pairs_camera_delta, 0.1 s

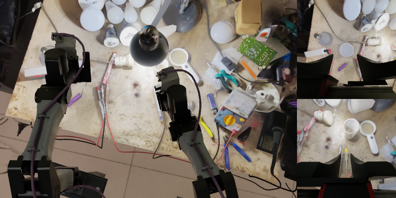R 57 -26 1119, -26 -60 76, 95 -32 7, 32. L -253 -108 1080, 2 -55 84, 100 3 0, 86. Camera 1154, 0 -21 -98

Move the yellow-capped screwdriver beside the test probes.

R: position x=+1 y=+8 z=+23 rotation rx=-0.5 ry=+0.0 rz=+0.0 grip=-1 | L: position x=+0 y=+0 z=+0 rotation rx=+0.0 ry=+0.0 rz=+0.1 grip=+1
